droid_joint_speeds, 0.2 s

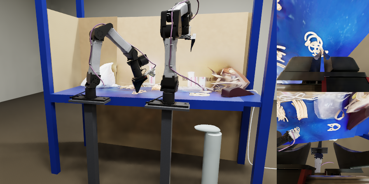R joints -11 87 109 -86 -4 -9, 279 -277 293, 45 -1 -89, -2 -100 0, 87. L joints -41 98 58 -33 8 23, 236 9 22, 12 -30 -94, -91 -42 2, 7. Camera -1009 -361 268, 94 28 -19, 28 -96 0

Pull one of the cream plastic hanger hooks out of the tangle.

[0.00, 0.00, 0.00, 0.00, 0.00, 0.00, 0.00, 0.02, -0.02, 0.16, -0.19, 0.00, -0.02, 1.00]
